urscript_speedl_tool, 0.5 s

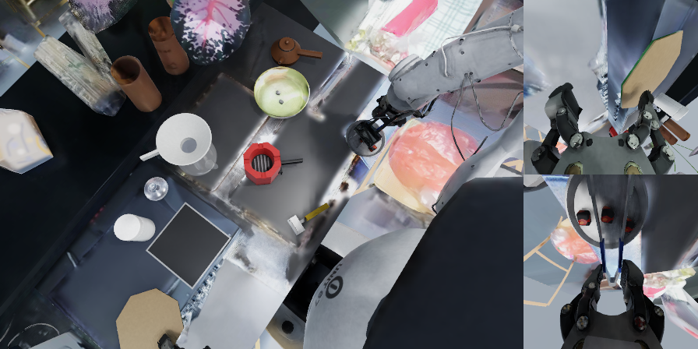R 367 804 373, 13 99 9, -59 0 81, 32. L -197 803 -238, -47 82 32, -68 -57 46, 105. Camera 885, 0 97 24, 100 0 0

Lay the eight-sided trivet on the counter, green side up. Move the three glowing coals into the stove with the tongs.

speedl(in_tool([-0.009, -0.011, 0.000, 0.01, -0.06, 0.07]), a=5) # right
rq_move(197) # right
speedl(in_tool([0.002, 0.003, -0.002, -0.06, 0.00, 0.00]), a=5) # left
rq_move(34) # left
